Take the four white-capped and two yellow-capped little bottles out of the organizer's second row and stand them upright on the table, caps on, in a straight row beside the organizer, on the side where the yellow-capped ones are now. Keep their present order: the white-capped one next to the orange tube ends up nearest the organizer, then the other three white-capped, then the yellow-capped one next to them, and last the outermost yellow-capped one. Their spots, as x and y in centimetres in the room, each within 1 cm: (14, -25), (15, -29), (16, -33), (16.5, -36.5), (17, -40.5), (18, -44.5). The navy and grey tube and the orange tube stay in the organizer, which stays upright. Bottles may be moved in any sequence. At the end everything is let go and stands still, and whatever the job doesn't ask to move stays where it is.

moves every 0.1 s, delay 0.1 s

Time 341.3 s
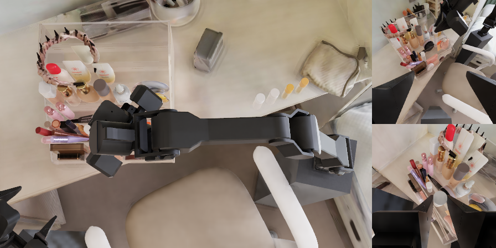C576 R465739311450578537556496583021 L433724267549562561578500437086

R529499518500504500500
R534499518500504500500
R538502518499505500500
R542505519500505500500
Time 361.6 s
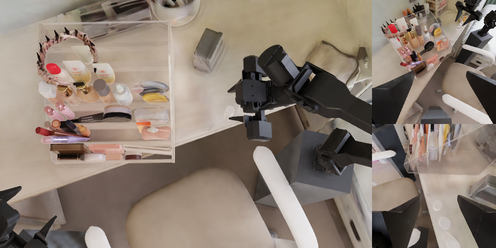C576 R529762327432574503499494600060 L433724267549562561578500437086

hold
hold
hold
hold
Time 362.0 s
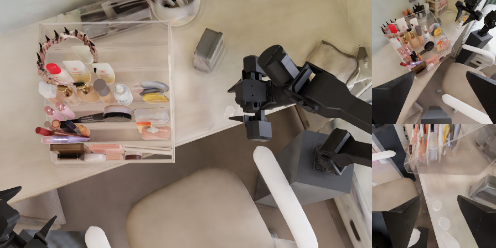C576 R529761327432574504499494600060 L433724267549562561578500437086

hold
hold
hold
hold
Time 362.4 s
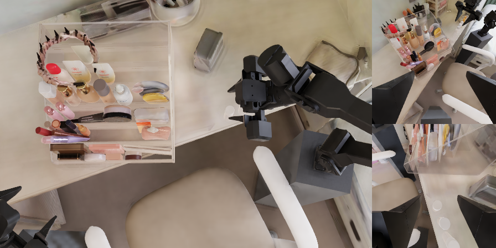C576 R529761327432574504499494600060 L433724267549562561578500437086

hold
hold
hold
hold
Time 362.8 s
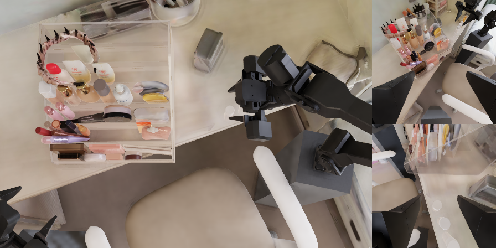C576 R529761327432574504499494600060 L433724267549562561578500437086

done
